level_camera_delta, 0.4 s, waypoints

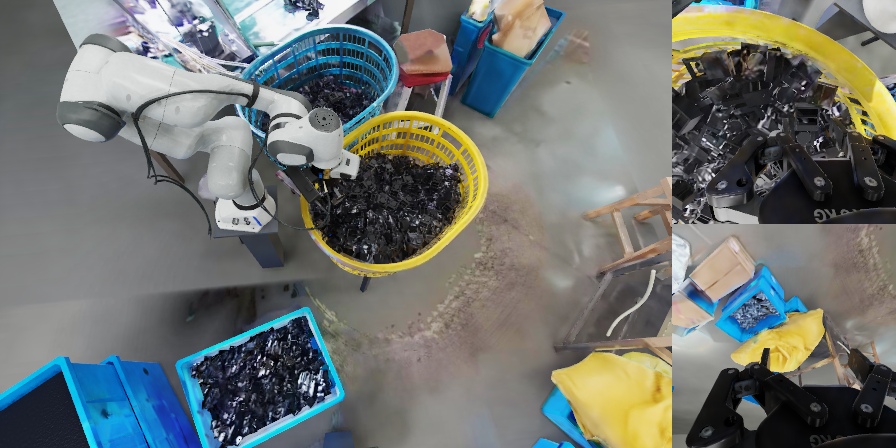R 407 714 -339, 46 88 7, -10 -2 99, 88. L -26 894 490, -1 100 0, -57 0 82, 49. Camera 1688, 0 92 40, 100 0 0

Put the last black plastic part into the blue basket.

L502524500500501500496
